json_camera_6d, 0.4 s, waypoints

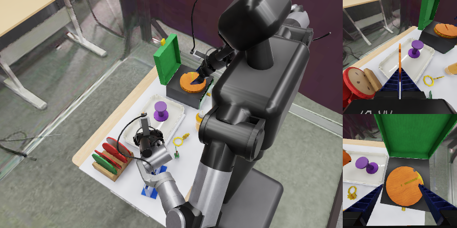R 120 -194 1350, -61 29 74, 35 -74 57, 102. L -112 74 1188, -18 -37 91, 98 -19 12, 6. Camera 1182, 0 -55 -84
{"right": {"position": [0.120, -0.194, 1.350], "rotation": [-0.717, -0.603, -0.350, 0.346, -0.743, 0.572], "gripper": 0.102}, "left": {"position": [-0.112, 0.074, 1.188], "rotation": [-0.127, -0.911, -0.391, 0.975, -0.187, 0.118], "gripper": 0.006}}

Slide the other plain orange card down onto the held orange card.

{"right": {"position": [0.115, -0.203, 1.359], "rotation": [-0.730, -0.621, -0.286, 0.421, -0.738, 0.528], "gripper": 0.103}, "left": {"position": [-0.112, 0.073, 1.188], "rotation": [-0.126, -0.911, -0.392, 0.976, -0.185, 0.118], "gripper": 0.000}}
